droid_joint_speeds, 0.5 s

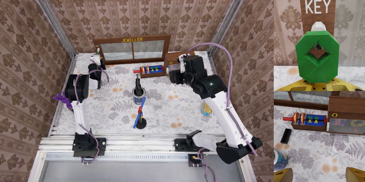R joints 25 65 84 -60 10 9, 286 -199 339, 74 17 -65, 22 -98 0, 55. L joints -5 128 65 62 -5 0, 589 302 129, 100 5 -2, 5 -100 1, 9. Camera -172 -22 947, 50 4 -86, 2 -100 -4

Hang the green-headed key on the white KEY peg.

[0.00, 0.00, 0.00, 0.00, 0.00, 0.00, 0.40, 0.00, 0.06, 0.12, -0.06, 0.00, 0.00, 1.00]
